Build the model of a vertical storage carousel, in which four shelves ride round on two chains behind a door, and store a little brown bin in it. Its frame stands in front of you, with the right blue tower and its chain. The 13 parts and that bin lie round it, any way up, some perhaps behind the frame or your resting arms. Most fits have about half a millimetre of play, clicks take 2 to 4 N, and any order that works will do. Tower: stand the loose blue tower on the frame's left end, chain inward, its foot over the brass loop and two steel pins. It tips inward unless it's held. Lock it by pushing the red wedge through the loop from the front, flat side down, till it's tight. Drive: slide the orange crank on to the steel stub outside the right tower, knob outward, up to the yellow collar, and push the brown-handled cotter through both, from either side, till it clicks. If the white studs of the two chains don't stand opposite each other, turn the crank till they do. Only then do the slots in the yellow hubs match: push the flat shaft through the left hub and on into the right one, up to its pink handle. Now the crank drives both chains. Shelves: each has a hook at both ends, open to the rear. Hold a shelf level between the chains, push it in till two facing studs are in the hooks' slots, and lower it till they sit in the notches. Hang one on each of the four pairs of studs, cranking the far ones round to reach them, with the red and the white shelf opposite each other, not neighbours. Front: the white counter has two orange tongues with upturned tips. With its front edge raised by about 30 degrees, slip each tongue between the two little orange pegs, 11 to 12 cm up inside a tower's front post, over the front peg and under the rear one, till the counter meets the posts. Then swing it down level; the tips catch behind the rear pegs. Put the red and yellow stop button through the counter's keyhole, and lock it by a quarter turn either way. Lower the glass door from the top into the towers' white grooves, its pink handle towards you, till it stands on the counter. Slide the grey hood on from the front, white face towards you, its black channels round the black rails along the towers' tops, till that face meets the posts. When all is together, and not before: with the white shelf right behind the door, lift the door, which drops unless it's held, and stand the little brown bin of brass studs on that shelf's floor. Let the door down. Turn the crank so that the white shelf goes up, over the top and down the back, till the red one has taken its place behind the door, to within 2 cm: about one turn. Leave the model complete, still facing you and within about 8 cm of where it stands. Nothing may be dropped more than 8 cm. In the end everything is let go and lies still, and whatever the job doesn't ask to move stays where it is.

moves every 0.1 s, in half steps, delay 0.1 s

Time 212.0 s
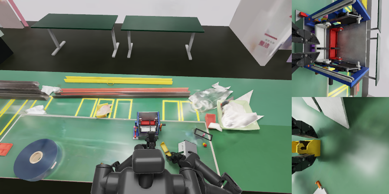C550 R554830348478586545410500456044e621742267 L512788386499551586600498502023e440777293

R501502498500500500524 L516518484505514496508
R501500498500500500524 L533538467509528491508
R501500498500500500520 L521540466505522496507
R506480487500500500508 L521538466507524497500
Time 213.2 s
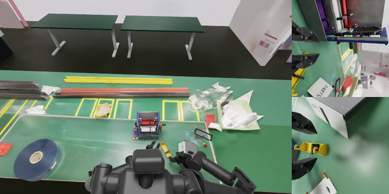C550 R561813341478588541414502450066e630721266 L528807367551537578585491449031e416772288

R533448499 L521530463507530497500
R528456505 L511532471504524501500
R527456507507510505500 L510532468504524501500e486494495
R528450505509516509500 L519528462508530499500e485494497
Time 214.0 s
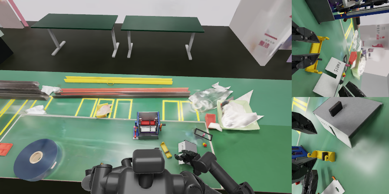C550 R570799342478586546410501456066e626725251 L536815354577529557561494421031e411769289

L503518482503516502500
L502514487504514501500
L502512490506512499500
L501512491504510501500
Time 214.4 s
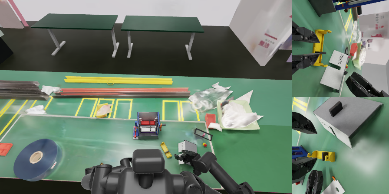C550 R570799342478586546410501456066e626725251 L537818350583528549552496415031e410769290

L501510491504510501500
L501508491504510501500
L501510491504510501500
L501508491503510500500
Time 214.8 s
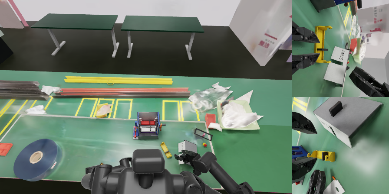C550 R570799341478586546410501456066e626725251 L538819348586526544546498411031e410768291

L500506497
hold
hold
hold
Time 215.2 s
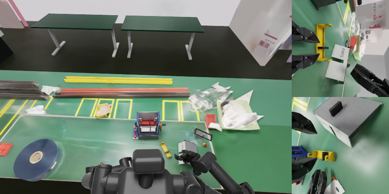C550 R570799341478586546410501456066e626725251 L538820347587526542543499410031e411769292

hold
L521508512
L542512524503500500500
L535506520
L528508515
L528510515
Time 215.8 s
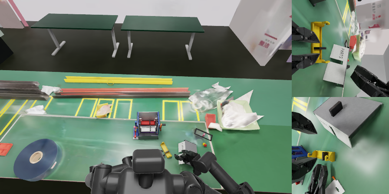C550 R570799341478586546410501456066e626725251 L544823351587526542544500410031e417771294

L531506515
L522506513
L519506511
L516504509
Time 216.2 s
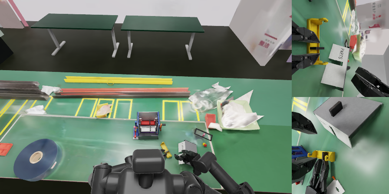C550 R570799341478586546410501456066e626725251 L549824353587525542543500410031e422772296

L513504506
L511504508
L510502507
L510502507
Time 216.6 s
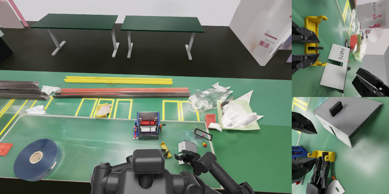C550 R570799341478586546410501456066e626725251 L552824354587525542543500410031e424773297

L510502507
L507500505
L503498502e506504492
hold
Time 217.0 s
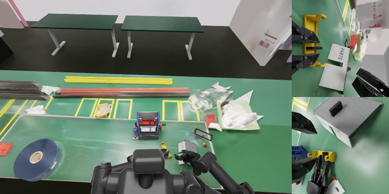C550 R570799341478586546410501456066e626725251 L553824355587525542543500410031e426773297

hold
hold
hold
L502500501500498500468
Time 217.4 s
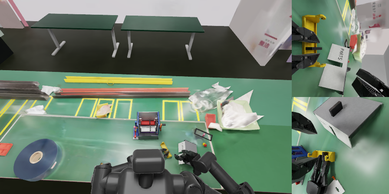C550 R570799341478586546410501456066e626725251 L553825355587525542543500410031e426774296

L500500500500498500468
L500500500500500500478
L499500502500500500493
L499500502500500500492
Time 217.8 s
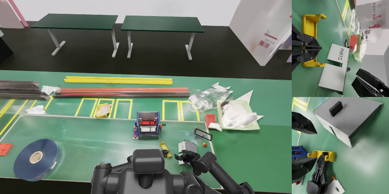C550 R570799341478586546410501456066e626725251 L553825355587525542544500410008e425773296

L499500502500500500492
L500466500
L500430500
L495420511493488493492
L486434517484476484492
L477452516480470486492
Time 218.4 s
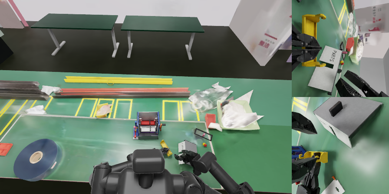C550 R570799341478586546410501456066e626725251 L552813357585525547549495413008e422773295

L473456518479468488492e497510452
L468448524482466487492e501510450
L464450526482464490492
L464448526485464494492
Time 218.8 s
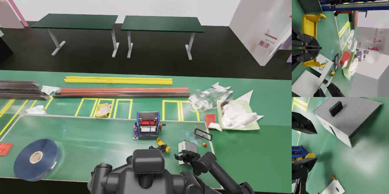C550 R570799341478586546410501456066e626725251 L544804362572527565570478432008e422774286

L463444528488464496492
L458440529490462500492
L455440529492462504492
L455436529498464506492
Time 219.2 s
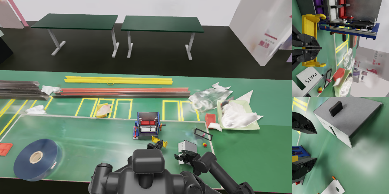C550 R570799341478586546410501456066e626725251 L535793369550533580586475456008e426776282

L453436528501464508492
L452436527505466513492
L453436525507466515492
L453436525511466515492
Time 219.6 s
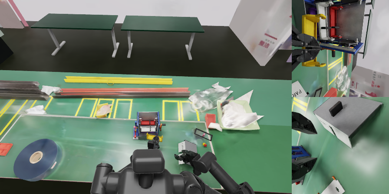C550 R570799341478586546410501456066e626725251 L524781374524535591597486480008e434777281

L454436524513468516492
L457440519513470516492
L459440517514468515492
L479464509509482509492
